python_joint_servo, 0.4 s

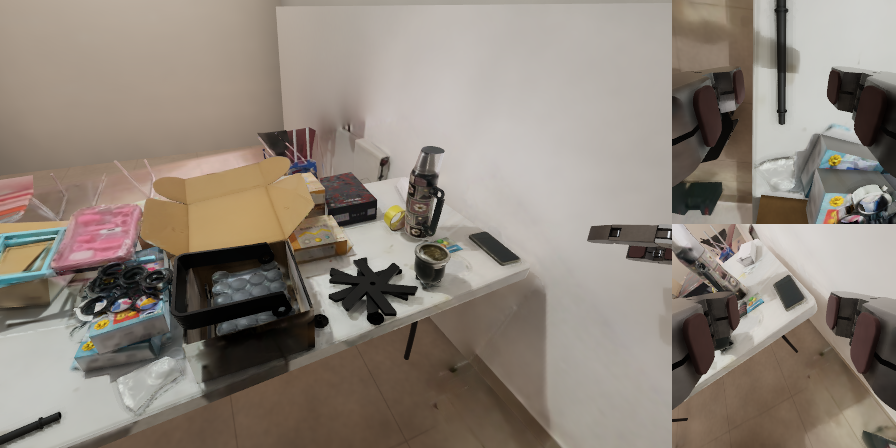R joints 125 -20 82 104 76 -64 -149, 627 -635 945, 80 22 -56, -4 -91 -41, 101. L joints -7 13 -19 -96 86 -115 40, 317 615 809, 1 0 -100, 88 48 1, 101. Torso joints 121. Base. Camera 55 -1 1364, 83 -1 -55, 0 -100 2
right.servo_j([2.177, -0.348, 1.426, 1.809, 1.332, -1.121, -2.606])
right.gripper.move(0.101)
left.servo_j([-0.126, 0.218, -0.339, -1.679, 1.496, -2.015, 0.693])
left.gripper.move(0.101)
torso.move(0.121)
base.move(0.000, 0.000, 0.000)

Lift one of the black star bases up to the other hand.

base.move(-0.010, 0.010, 0.004)
